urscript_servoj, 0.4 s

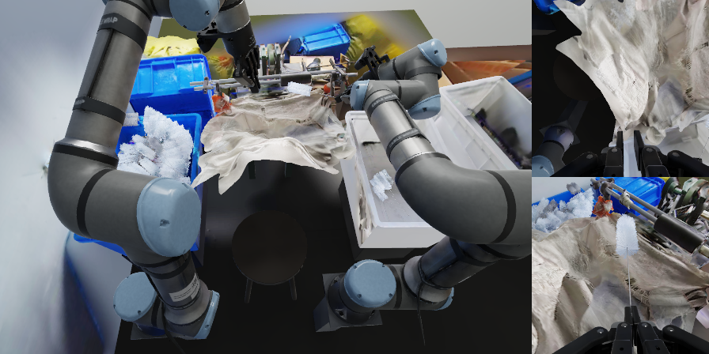R joints -94 -94 -102 -53 127 -52, 577 -311 321, 33 58 -74, 84 -55 -5, 4. L joints -105 -101 -55 -115 75 -85, 464 -28 476, -9 -24 -97, 94 -34 0, 15. Camera -174 -28 994, 55 -2 -83, -5 -100 -1
servoj([-1.6330, -1.6331, -1.7818, -0.9196, 2.2116, -0.9092]) # right
rq_move(244) # right
servoj([-1.8350, -1.7670, -0.9619, -2.0092, 1.3118, -1.4860]) # left
rq_move(211) # left

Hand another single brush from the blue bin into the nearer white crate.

servoj([-1.9214, -1.8117, -1.8466, -0.7225, 2.3385, -1.0473]) # right
rq_move(254) # right
rq_move(210) # left
